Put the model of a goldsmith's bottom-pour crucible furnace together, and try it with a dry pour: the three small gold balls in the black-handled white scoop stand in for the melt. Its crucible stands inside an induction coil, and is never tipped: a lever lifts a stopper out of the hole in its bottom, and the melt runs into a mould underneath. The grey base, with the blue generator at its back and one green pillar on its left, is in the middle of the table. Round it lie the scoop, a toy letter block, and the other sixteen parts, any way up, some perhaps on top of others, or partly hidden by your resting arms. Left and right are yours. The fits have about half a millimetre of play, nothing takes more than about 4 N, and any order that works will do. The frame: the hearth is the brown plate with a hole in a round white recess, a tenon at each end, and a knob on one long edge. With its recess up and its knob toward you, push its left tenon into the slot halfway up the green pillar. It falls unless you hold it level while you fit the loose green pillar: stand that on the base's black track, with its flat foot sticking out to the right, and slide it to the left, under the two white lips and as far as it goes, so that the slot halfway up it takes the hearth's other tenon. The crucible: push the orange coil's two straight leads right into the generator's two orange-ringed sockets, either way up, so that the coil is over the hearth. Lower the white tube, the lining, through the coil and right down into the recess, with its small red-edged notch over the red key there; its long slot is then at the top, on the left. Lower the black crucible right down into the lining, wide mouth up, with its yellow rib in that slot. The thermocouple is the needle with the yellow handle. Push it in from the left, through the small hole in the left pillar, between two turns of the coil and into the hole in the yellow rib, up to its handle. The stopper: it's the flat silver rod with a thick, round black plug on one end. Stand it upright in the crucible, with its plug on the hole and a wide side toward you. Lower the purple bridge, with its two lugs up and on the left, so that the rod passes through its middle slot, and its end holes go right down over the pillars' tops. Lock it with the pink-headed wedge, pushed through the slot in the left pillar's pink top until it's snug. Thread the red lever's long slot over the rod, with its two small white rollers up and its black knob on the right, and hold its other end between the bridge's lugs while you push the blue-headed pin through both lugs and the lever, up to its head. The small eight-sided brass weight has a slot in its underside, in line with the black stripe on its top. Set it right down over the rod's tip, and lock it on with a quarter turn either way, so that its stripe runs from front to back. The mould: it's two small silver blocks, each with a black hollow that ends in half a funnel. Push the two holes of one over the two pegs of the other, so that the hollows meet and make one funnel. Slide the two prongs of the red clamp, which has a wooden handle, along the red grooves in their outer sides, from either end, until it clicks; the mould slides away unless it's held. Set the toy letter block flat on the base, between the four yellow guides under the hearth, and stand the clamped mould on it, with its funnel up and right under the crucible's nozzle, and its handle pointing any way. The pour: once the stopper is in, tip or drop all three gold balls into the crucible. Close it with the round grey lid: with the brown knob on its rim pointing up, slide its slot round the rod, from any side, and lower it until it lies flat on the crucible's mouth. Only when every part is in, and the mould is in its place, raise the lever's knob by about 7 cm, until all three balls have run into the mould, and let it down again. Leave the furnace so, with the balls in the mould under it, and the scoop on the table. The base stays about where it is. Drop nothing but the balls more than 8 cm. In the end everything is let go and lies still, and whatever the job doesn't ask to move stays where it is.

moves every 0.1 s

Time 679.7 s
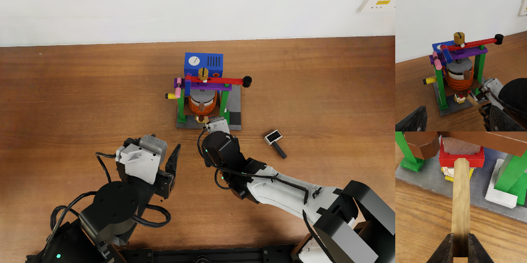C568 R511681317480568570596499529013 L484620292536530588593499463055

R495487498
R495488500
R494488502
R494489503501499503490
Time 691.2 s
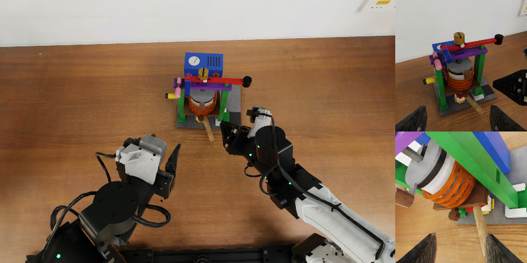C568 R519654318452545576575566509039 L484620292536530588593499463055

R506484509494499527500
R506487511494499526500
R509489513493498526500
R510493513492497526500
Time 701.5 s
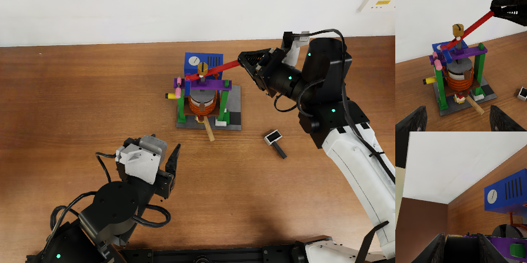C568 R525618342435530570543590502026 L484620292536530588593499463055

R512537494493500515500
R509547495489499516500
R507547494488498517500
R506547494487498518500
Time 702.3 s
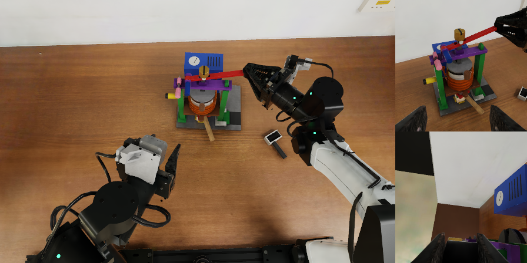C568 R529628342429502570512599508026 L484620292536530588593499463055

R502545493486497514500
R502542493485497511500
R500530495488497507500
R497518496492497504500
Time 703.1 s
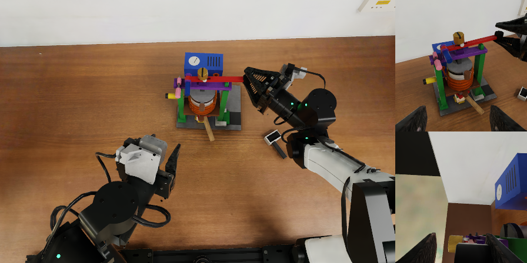C568 R529632342428497569500600504039 L484620292536530588593499463055

R499517497494498501500
R500518497494498500500
R505517493494499500500
R511513489495500500500
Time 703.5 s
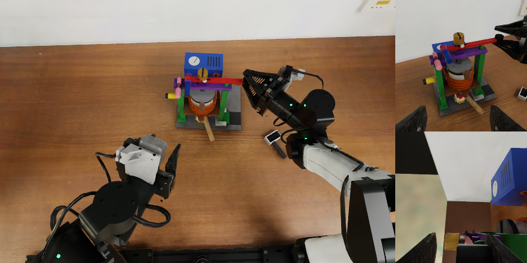C568 R529635341426499568500600501039 L484620292536530588593499463055

R516510485496500500500
R519503484
R517497484
R513495485
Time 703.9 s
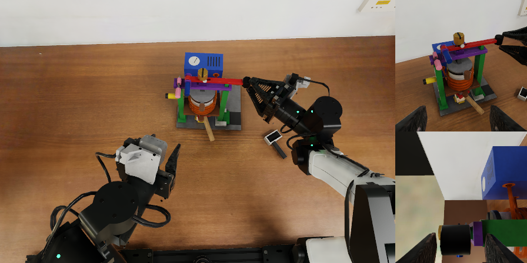C568 R533638338426501568500600498039 L484620292536530588593499463055

R511496487
R511497488
R510497489
R510497490
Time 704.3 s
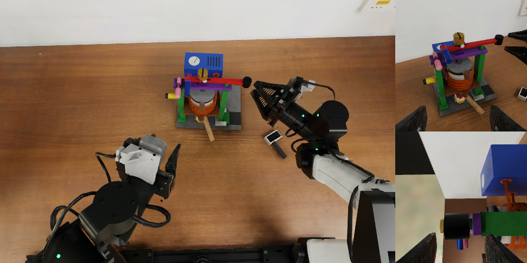C568 R536638335426501567499600497039 L484620292536530588593499463055

R510497490
R509497491
R507496493
R505496495
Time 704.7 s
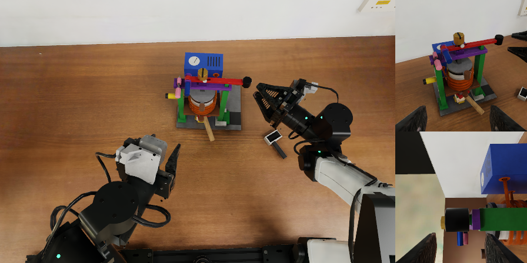C568 R537638334426501567499600497039 L484620292536530588593499463055

R504497496
R505497496
R505497496
R504497497
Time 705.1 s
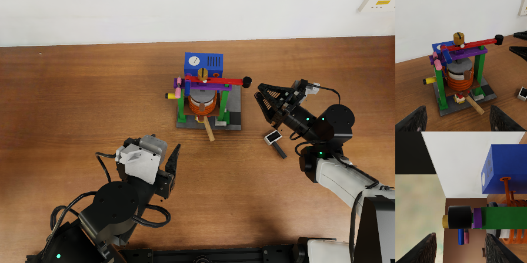C568 R538637333426501567499600498039 L484620292536530588593499463055

R502499498
hold
hold
hold
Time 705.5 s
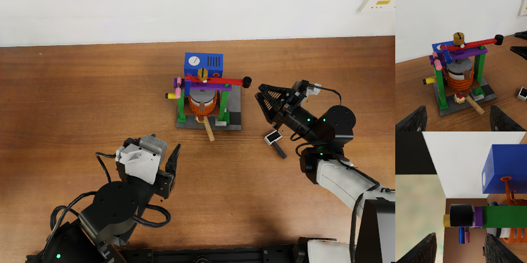C568 R538637333426501568499600498039 L484620292536530588593499463055

hold
hold
hold
hold
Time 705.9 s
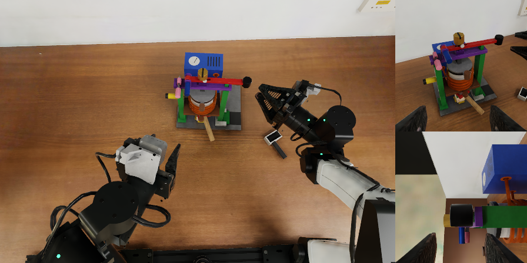C568 R538637333426501568499600498039 L484620292536530588593499463055

hold
hold
hold
hold
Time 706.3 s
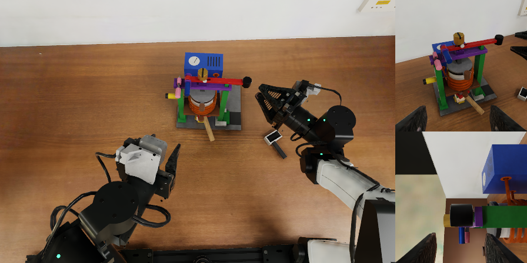C568 R538637333426501568499600498039 L484620292536530588593499463055

hold
hold
hold
hold
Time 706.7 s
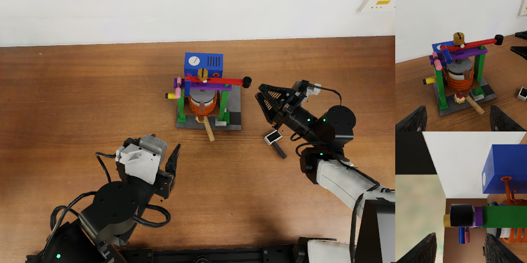C568 R538637333426501568499600498039 L484620292536530588593499463055

done
